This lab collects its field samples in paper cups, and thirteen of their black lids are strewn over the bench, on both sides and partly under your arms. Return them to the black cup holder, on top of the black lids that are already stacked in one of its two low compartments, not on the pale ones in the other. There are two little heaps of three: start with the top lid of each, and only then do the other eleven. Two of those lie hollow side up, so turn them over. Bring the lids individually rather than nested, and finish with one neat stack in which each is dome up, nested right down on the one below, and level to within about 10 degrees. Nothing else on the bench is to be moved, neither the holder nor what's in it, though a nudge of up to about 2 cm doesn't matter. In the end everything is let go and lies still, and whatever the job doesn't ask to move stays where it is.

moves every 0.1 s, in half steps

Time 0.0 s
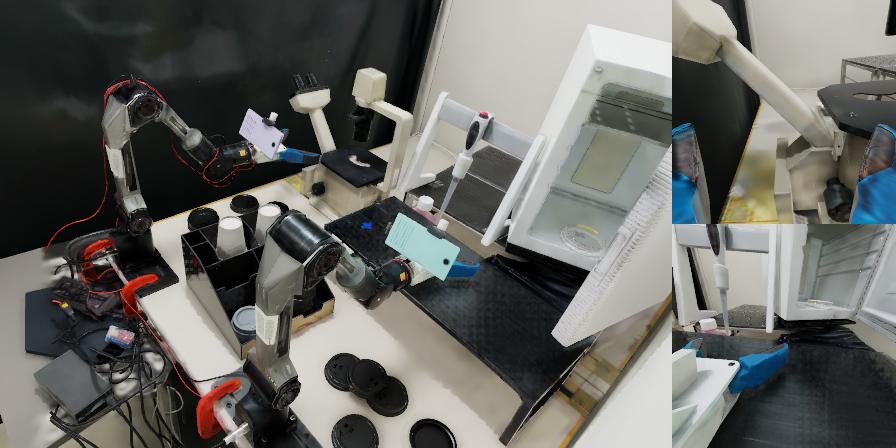C537 R594660456574504567567499425139 L505660565576507565564509424139

R497494490497502503495 L488502498496498505495
R495490483494504506495 L476502496490496509495
R484478462488506511492 L452508485483494517492
R476466447485508512492 L431512478478492522492
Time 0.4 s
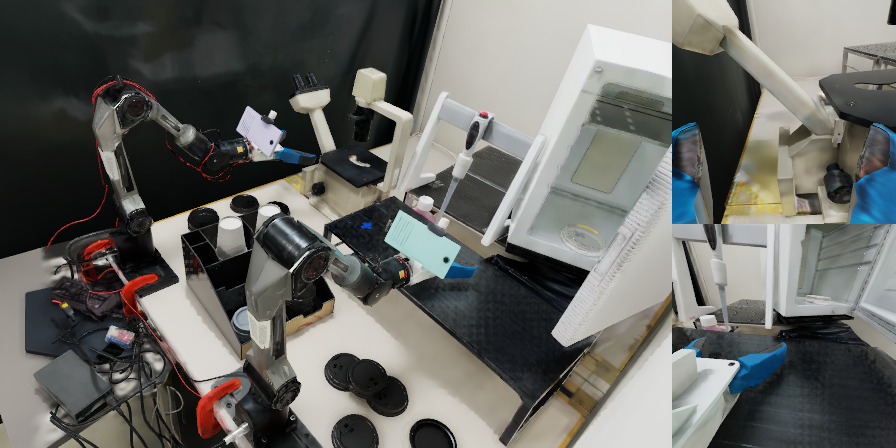C537 R591660452575511565566498425130 L500661563574515565564510424131

R455456416483510517492 L403530457467488529492
R440454392482512521492 L381546441460488535492
R420464372484512522492 L365562419455488537492
R405478365486512523492 L360572404453490538492
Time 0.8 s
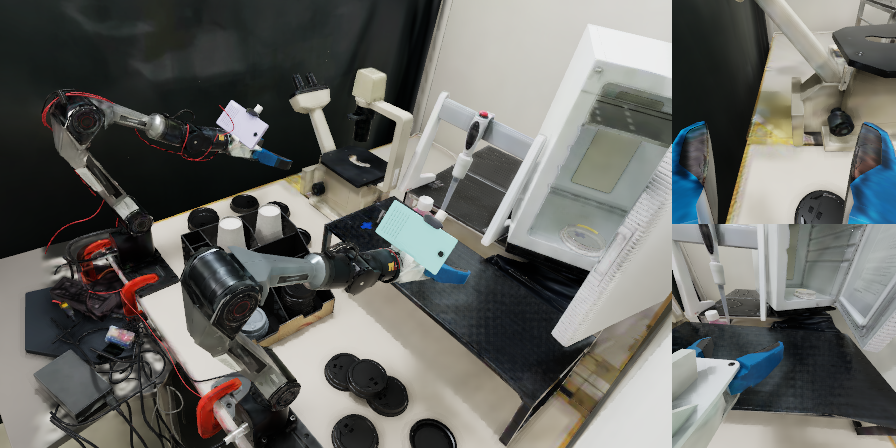C537 R581652435577525559561498421118 L481666553565541564568507427120

R397506364486514523492 L361578390453492537492
R393534365484514526492 L363582382454492535492
R396570372481518529492 L370582376456494535492
R399590378480518533492 L373582373456496535492
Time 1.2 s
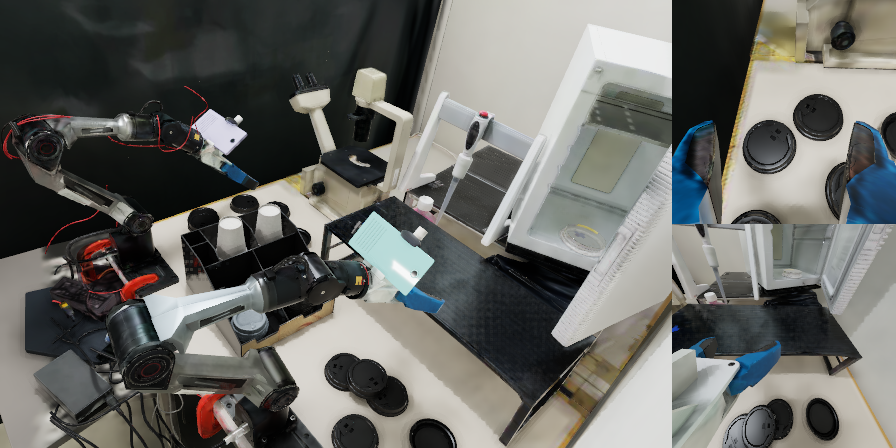C537 R564655414578539549554499416106 L460678535552567553570502429108

R413620391477520541492 L376582376455496537492
R425638399475520548492 L381582375454498539492
R438650423472516556494 L405578397458498536492
R443656440471512560500 L427570417461498533495
